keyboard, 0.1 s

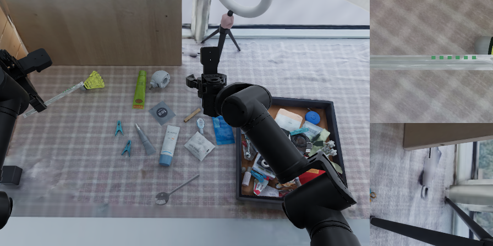R 81 787 541, -6 70 71, 100 0 8, 75. L -457 783 423, -8 99 11, 59 13 -80, 11. Camera 863, 1 91 42, 100 -2 0

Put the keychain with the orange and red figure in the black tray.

R> f3 w2 L> x11
